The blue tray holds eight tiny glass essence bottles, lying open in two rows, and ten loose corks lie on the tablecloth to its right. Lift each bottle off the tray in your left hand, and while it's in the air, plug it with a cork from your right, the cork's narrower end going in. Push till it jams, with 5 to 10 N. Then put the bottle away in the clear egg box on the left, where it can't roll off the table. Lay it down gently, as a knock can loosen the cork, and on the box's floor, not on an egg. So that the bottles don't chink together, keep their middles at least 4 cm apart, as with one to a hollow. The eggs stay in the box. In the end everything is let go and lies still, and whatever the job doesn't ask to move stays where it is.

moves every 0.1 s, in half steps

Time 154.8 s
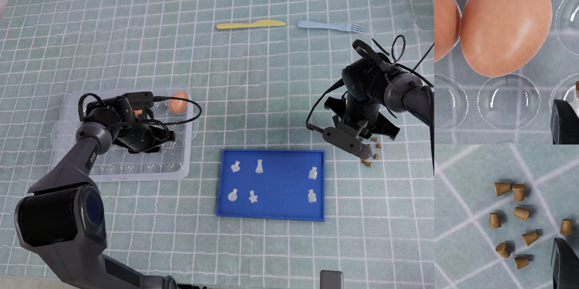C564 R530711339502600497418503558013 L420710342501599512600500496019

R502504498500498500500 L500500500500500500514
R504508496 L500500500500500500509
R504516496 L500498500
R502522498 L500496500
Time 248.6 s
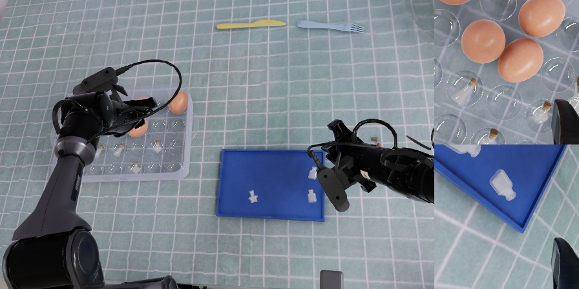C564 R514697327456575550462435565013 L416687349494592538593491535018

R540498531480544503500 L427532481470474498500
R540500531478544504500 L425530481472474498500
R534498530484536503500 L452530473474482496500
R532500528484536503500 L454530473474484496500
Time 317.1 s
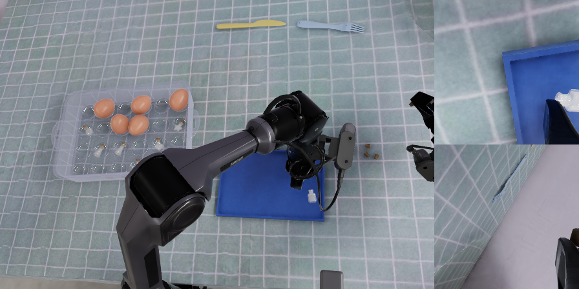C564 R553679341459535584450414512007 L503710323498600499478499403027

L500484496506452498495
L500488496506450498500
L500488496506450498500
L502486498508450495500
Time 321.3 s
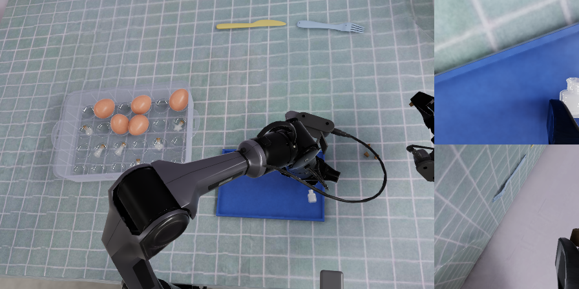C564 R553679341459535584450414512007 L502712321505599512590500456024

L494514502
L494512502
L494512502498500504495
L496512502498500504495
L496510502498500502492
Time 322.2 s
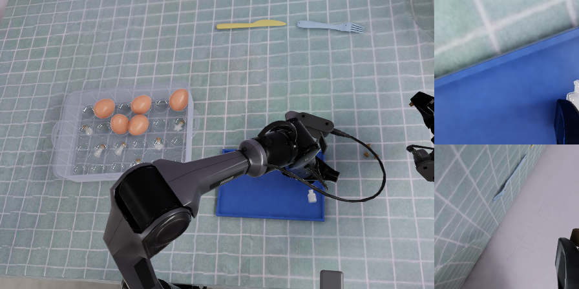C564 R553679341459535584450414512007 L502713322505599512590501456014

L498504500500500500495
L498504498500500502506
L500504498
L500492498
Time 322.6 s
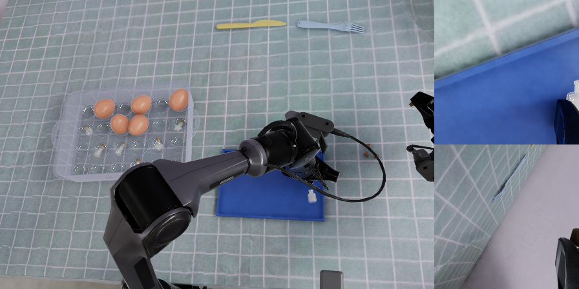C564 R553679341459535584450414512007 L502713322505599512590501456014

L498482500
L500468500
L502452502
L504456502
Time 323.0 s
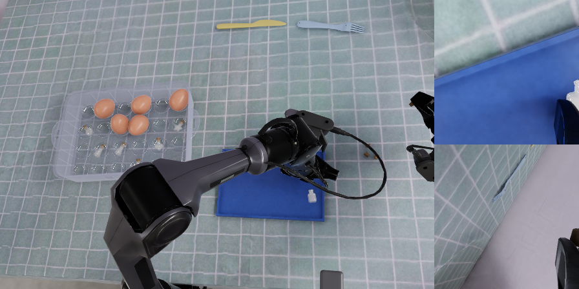C564 R553679341459535584450414512007 L501712322502599510590503456014

L506464502
L506470500502500494500
L508472499504500494500
L508472501504500494500
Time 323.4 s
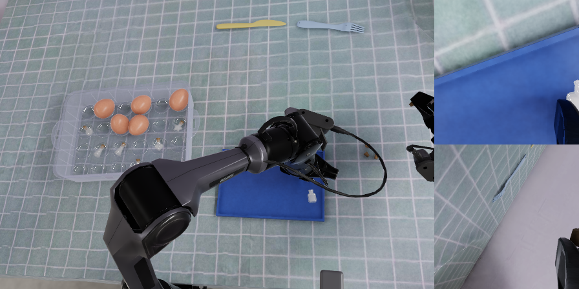C564 R553679341459535584450414512007 L501711322502599510590503456014

L508472501504500494500
L508478499
L506488498
L506494496
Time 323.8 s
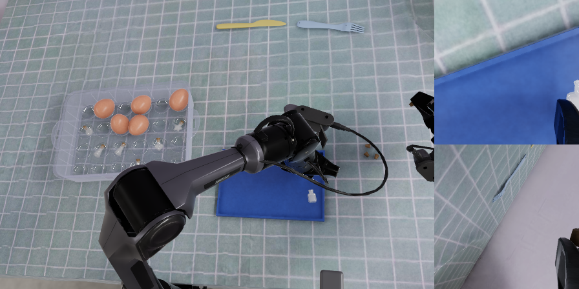C564 R553679341459535584450414512007 L502708322504599512590502456014

L504498498
hold
hold
hold
R474502494498492502500 L488494495502502494500
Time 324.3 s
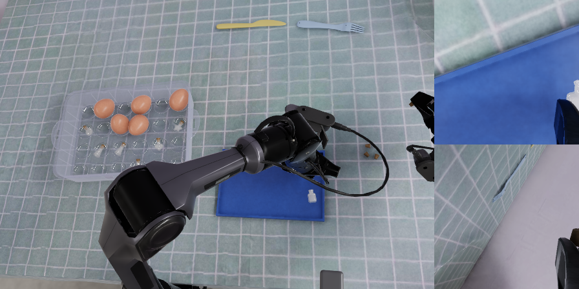C564 R553679341459535584450414512007 L502707322504599512590501456014

R445506490498484502500 L475486488503504488500
R423508485498476502500 L463482485505504486500
R413510484496474502500 L463484487509504481500
R411506486498472502500 L463484489509504481500
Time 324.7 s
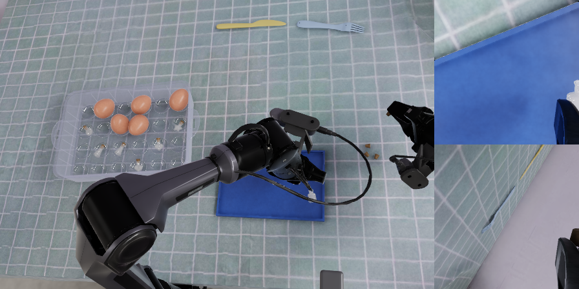C564 R541681338448536577450414507007 L496703319512598514589496454014

R439502494500480500500 L475492492507504485500
R439504494500482500500 L477492494507504485500
R427504489500478500500 L475492492509504485500
R413506486498474500500 L469488490511502483500
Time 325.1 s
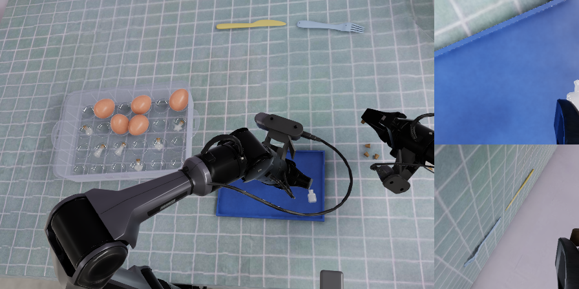C564 R529682336438536570450413501007 L492700317520596518587491452014

R439504492500482500500 L477494494509502487500
R439506492500482500500 L477494494509502487500
R429510489498480500500 L476492494511502485500
R415508488500476500500 L471488490513500483500
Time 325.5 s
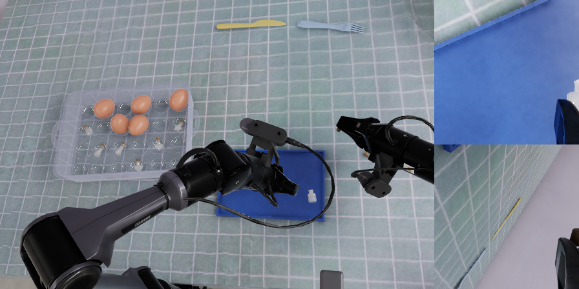C564 R518683334430537562451413496007 L487698315528593523586487450014

R439504492500482500500 L482492495511500487500
R439506492500484500500 L482492497511500487500
R429508489500480500500 L480490497513500487500
R415510484500476502500 L476488496515500485500
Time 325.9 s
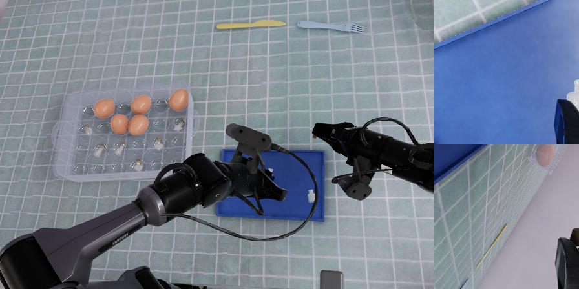C564 R507684332424536554452412491007 L484695314534589528584484449014

R439508488500484500500 L482494497511500489500
R443506488500486500500 L490494505507500491500
R445504490502486502500 L497494510506500494500
R445504492502486502500 L499494512506500494500
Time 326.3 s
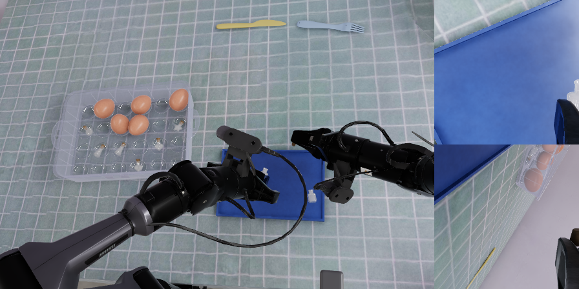C564 R497685330419535547454412487007 L482693314538587532584482448014

R453504493502488500500 L499494512506500496500
R464500497502492502500 L499496510506500496500
R468500496502492500500 L501498510
R472502496502494500500 L503500510
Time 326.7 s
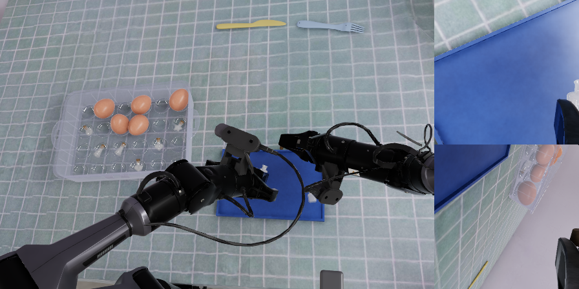C564 R492686329417535543455412485007 L482692314540586533583482447014

R474500496502494500500 L503500510
R478502498 L503500512
R478502500502496500500 L505498512
R478504500502496500500 L505498514
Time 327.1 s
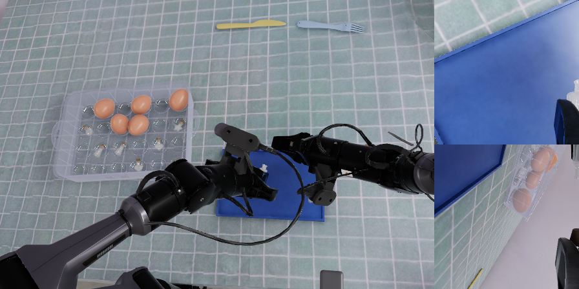C564 R489686328416534541456412483007 L482692315540586533583482447014

R482502499 L505498514
R488500499 L505502512
R492500501 L505504510
R494500502 L505504508
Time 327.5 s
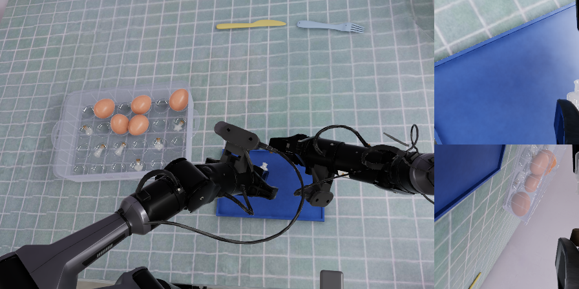C564 R487686328415534541456412483007 L482691315540585533583481447014

R494500502 L505504508
R494498502 L505504508
R496500502 L503502508
L502502506
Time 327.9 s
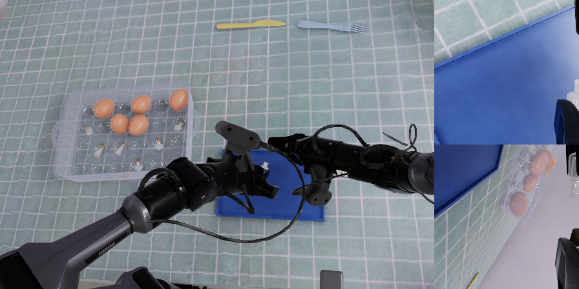C564 R487686328415533541457412482007 L483692316540585534583481447014

L500500504
hold
hold
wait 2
L502498504500500500504
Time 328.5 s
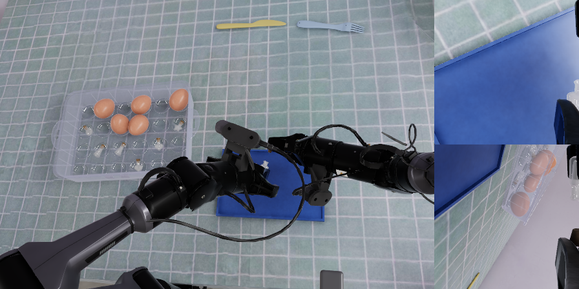C564 R487686328415534541456412482007 L483692316540585534583481448014

L505494510
L507494512
L507494510
L505496510
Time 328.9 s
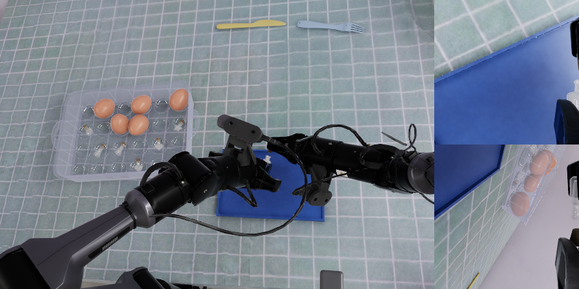C564 R487686328415534541456412482007 L484690319541584535583481447014

L502498504
hold
L496506494
L496506494
L496506494
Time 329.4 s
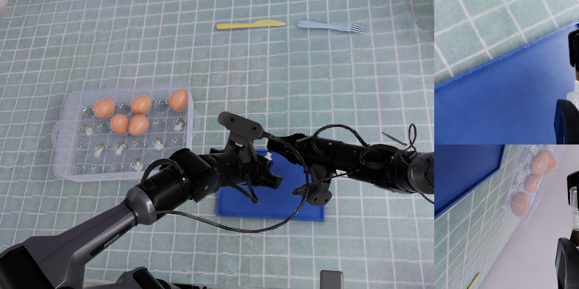C564 R487686328415534541456412482007 L485690320541584535583481447014

L496504494
L498504496
hold
hold
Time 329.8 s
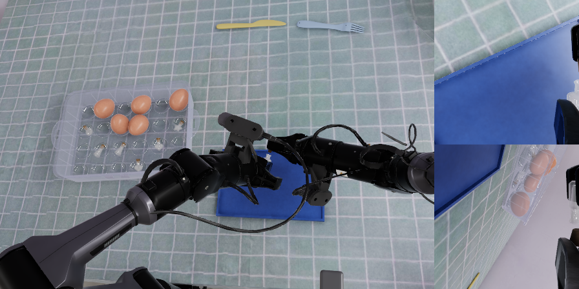C564 R487686328415534541456412482007 L484691319540585534583481448014

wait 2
L500498502
L502496504
L502496506
L502496506
L502498506
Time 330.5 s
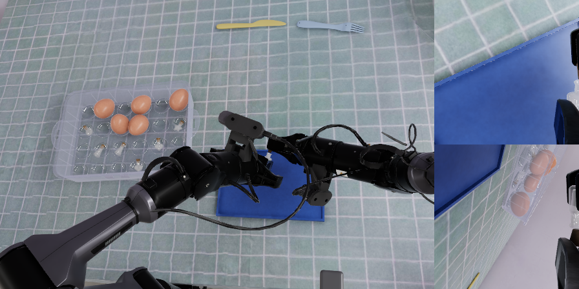C564 R487686328415534541456412482007 L485690320540585534583481448014

L504498506
L505496508
L505494508
L505494510
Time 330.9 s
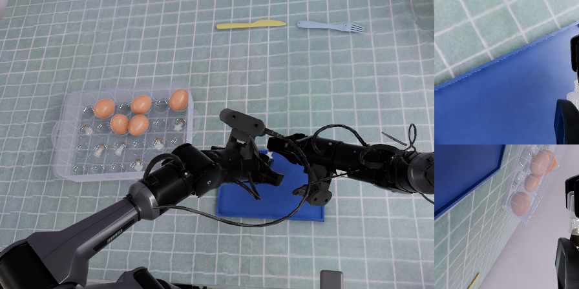C564 R487686328415534541456412482007 L485690321540585534583481448014

L505492512
L505494508
L502496506
L502496506
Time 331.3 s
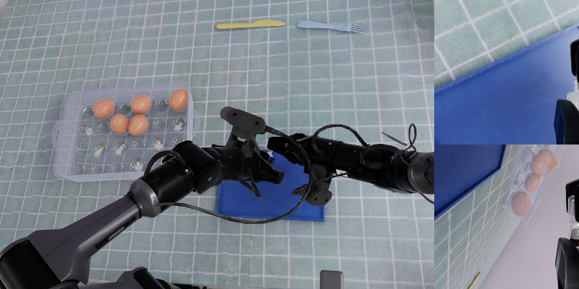C564 R487687328415534541456412482007 L485690321540586533583481448014

L502496506
L502496506
L502496504
L502496504
L502496504
L502496504
L502496504
L502496504
L502496504
L502498502
L502498502
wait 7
R498498498500498500514
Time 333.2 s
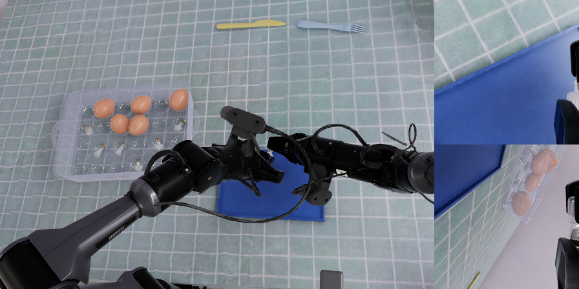C564 R487686328415534541456412482010 L486690322540585533583481448014

R498500498500498500513
R500500500498500500506
L496504494
L493508492
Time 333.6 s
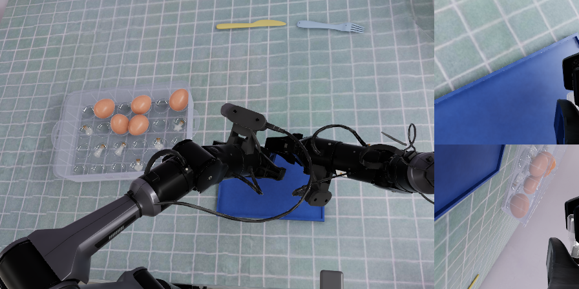C564 R487686328415534540456412482020 L487688323542584535583481448014

L493508492
R507494514 L493506492
R514488525 L494506494
R512490527502500498500 L496506494
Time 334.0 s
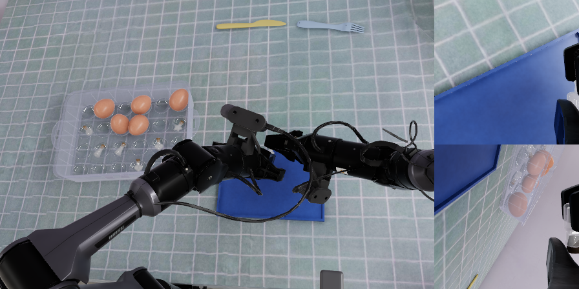C564 R487685329414533539457411482020 L486689322541585534583481448014

R512492525504502498500 L498504496
R510496521506504496500
R508498522506504496500
R507500520506504496495
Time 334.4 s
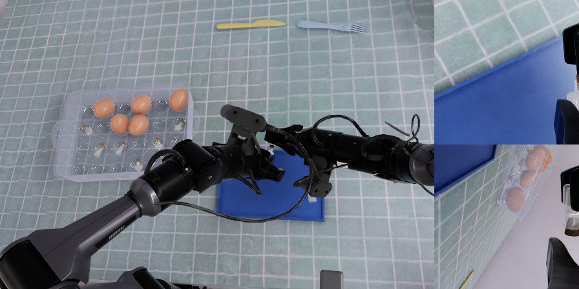C564 R487684331414533540457412480018 L486689322541585534583481448014

R509502515504504496495
R509504511502504496494
R509506511502504496495
R509504509502504496495
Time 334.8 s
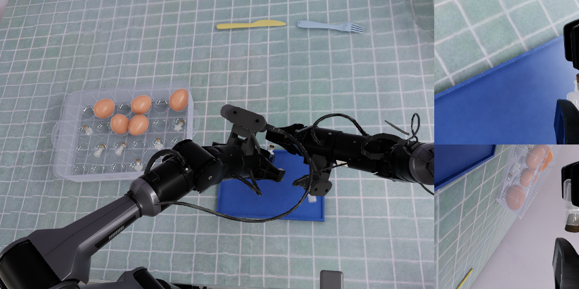C564 R487684332415533540456412479010 L486689322541585534583481448014

R509504509502504498495
R507504510500504498495
R505502508
R502502504
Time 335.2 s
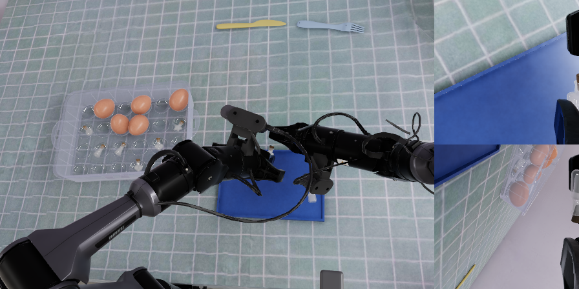C564 R488684333416534542455413479000 L486689322541585534583481448014

hold
hold
R495504490
R491508483
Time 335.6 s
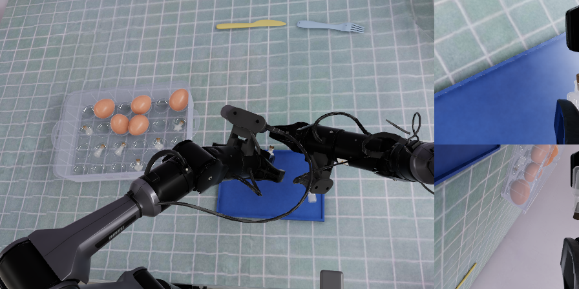C564 R488684333416533543455413480000 L486689322541585534583481448014

R490510479
R490514473 L500498502
R490516471 L502496506
R490516473 L502496506
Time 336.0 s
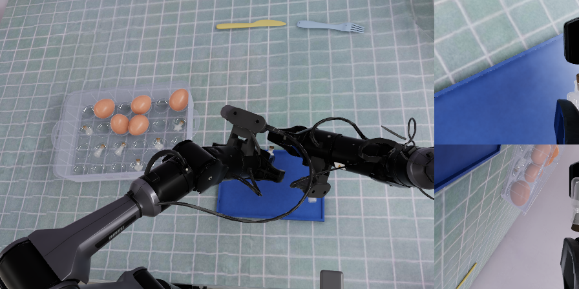C564 R487685332417534544455413480000 L486689322540585534583481448014

R490514475 L503496508
R490512475 L505494512
R492510474 L507492514
R492510476 L507490514
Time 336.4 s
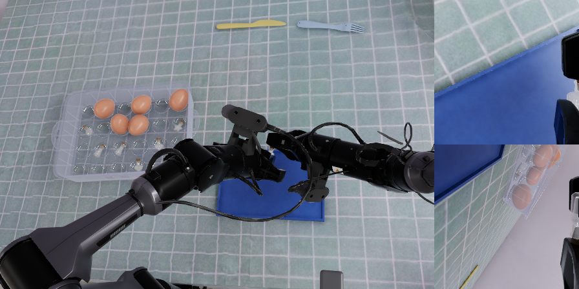C564 R486686330417534544454413480000 L486689322540586533583482448014

R492508478 L505492512
R492508478500494500500 L505492512
R492508478500494500500 L505490512
R492506478498494500500 L505490512
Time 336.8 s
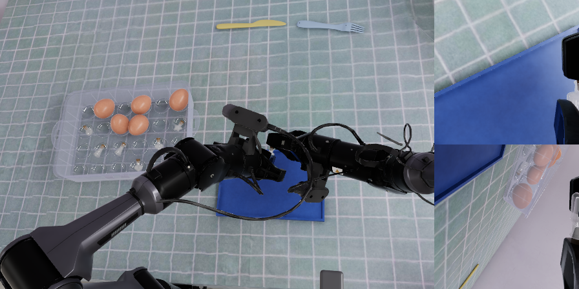C564 R486686330417534545454413480000 L486690322539586533583482447014

R492506478498494500500 L505490512
R492508478498494500500 L505492510
R493506480498494500500 L505492510
R493504482 L505490510
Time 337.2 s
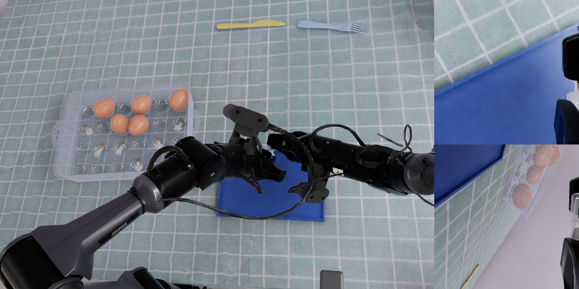C564 R486686330417533545455413481000 L486690322539586531583482447014

R493504484 L505490510
R493504486 L505492510
R493504486 L505492510
R493504486 L505492510
R493504488 L505492510
R493502488 L505492510
R493502488 L505492510
R493502488 L505492510
R493502488 L505492510
R493502488 L505492510
R493502488 L505492510
R493502488 L505492510
R493502488 L505492510
R498498498 L500494502
R501494508 L498498496
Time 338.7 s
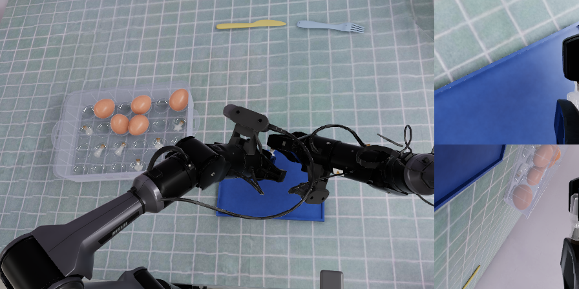C564 R486687330417534544455413482000 L486690321539587531583482447014

R521486511 L468500496504496502500
R543476513500500498500 L438500500504492504500
R553472518 L426502501504492506500
R560484524494516494513 L416506498503492512500
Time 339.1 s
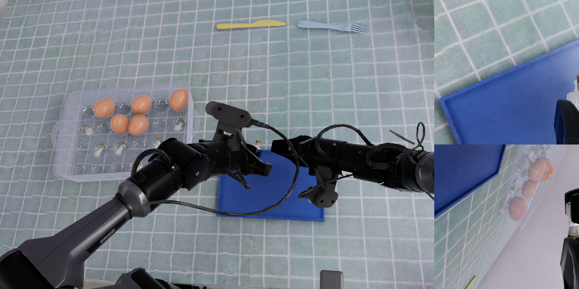C564 R489685326414536537455413480003 L479687325538584538586483452014

R563490536489528491513 L409520486495494516500
R567494541485534489508 L402526481489492521500
R557496544489532491500 L424528471487496519500
R553498544489532491500 L424530469485494517500
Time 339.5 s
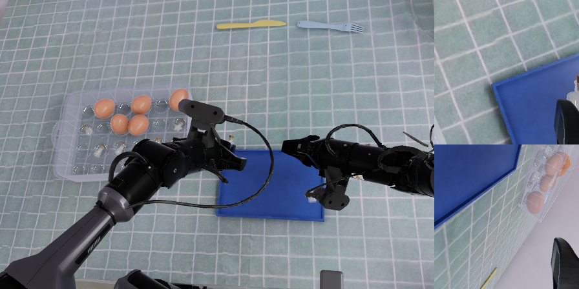C564 R495686325420543541449415490013 L466686328531585542590488457014

R553500544487536491500 L416530470483492517500
R557502544483538491500 L404530473483490519500
R549500541487532493500 L430528467483494515500
R545500539487532493500 L433528465481492513500
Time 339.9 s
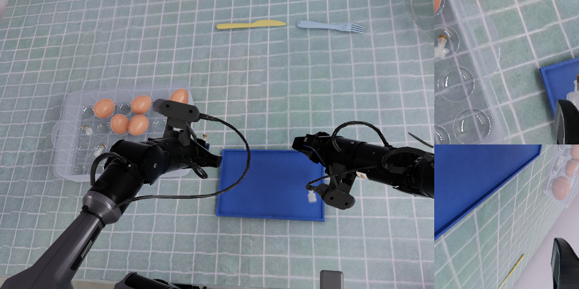C564 R500688327428551547443418502013 L453687330522587544593495464014

R545500537485534493500 L425530465479490512500
R549502537483538491500 L414528468477486514500
R543496537488532495500 L438524468479490510500
R543494537488532495500 L440520470478490508500
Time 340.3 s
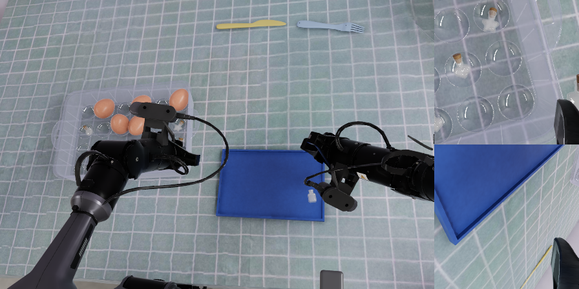C564 R504691327437560549439422516013 L441688330513590541596498473014

R543492537486534497500 L432518475478490508500
R545494539484536495500 L422520475476486508500
R537488540490530497500 L446522472476492506500
R535486538490532497500 L448524472474492504500
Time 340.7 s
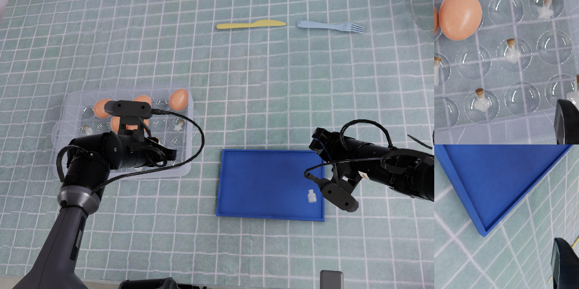C564 R508694328445567550438427530013 L428688331505592538598502481014

R537488538488532497500 L442524474474490502500
R541490537486536497500 L430524475472488502500
R537486536490530499500 L454524473476492500500
R534488534490530497500 L454524473476494496500
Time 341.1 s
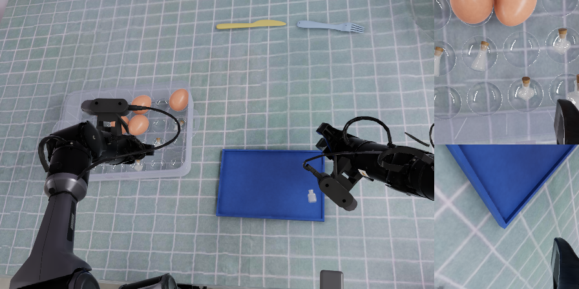C564 R511696329453573550440432543013 L416688332500594533599504489014

R536488534488532497500 L446522474474494496500
R541490535486534495500 L434522477472492496500
R534488534488528497500 L460520475476496494500
R534490532486528499500 L460520475477496492500
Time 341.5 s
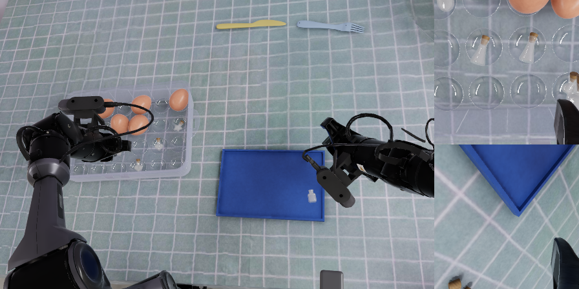C564 R515696330462578550444438554013 L403689333497596527600505495014

R536494530484530497500 L454520477477498492500
R538500527482534497500 L442520480475496490500
R536498526486528497500 L464520476479498489500
R538500527484532497500 L466522476479500489500
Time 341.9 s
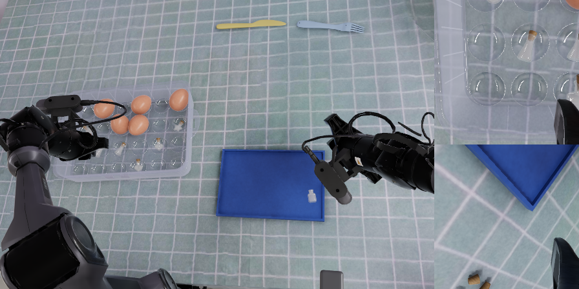C564 R517698330468583546448444565013 L391690334495597522600505499014

R542500529482536495500 L458522479479502489500
R542500529480538497500 L463520481481502487500
R548504527476542496500 L467530480479502487500
R552506526472546496500 L471538480475502488500
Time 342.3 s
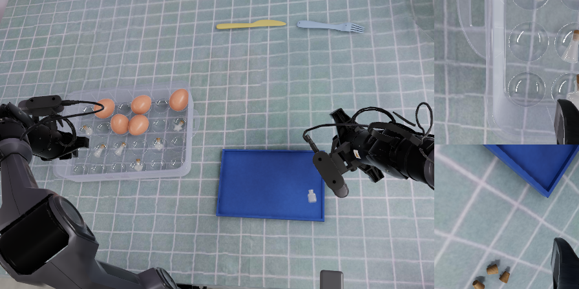C564 R521700331478589541456454577013 L380691335495598518600505500014

R554508524470550496500 L481548479473502486500
R554508522468552496500 L490552477471502488500
R552508520466552496500 L504552474471504490500
R551508518466552496500 L514552471471504490500
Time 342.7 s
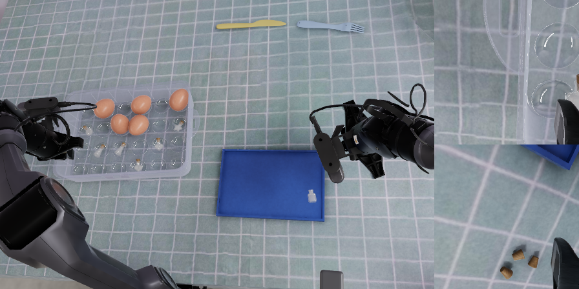C564 R527703332491595529473469591013 L374698336497599510600503500014

R549506517466552496500 L522550470471502490500
R549506515466552498500 L524550470471502490500
R549506515466552498500 L528544472475502492500
R547506513466550498500 L528538472477502492500
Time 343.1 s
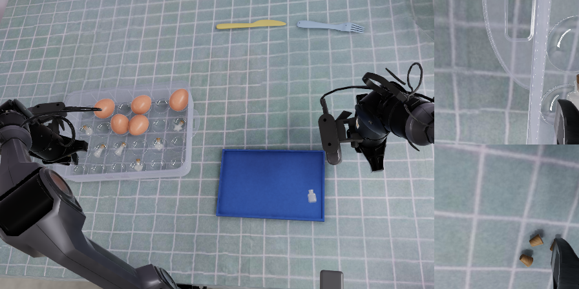C564 R532707333499599514495486599013 L374704336498600502600502500014

R535500512476538500500 L528526474481502491500
R531500510478532502500 L528524474483502491500
R527500512482530503500 L528520474485502493500
R529500512482530503500 L526520474485502493500
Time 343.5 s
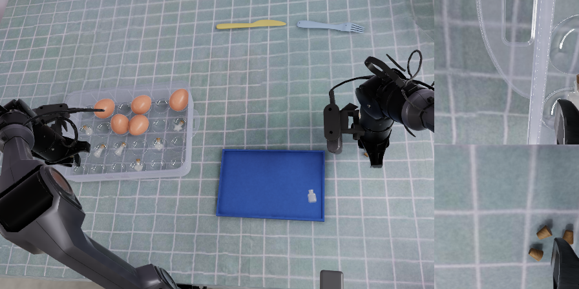C564 R535709333502600503508497600013 L374706336498600500600502500014

R525496510486524503500 L526520474485502491500
R519496511490518503500 L528520474487502491500
R515498511494514504500 L528520474487502491500
R515502513494514504500 L528520474487502493500
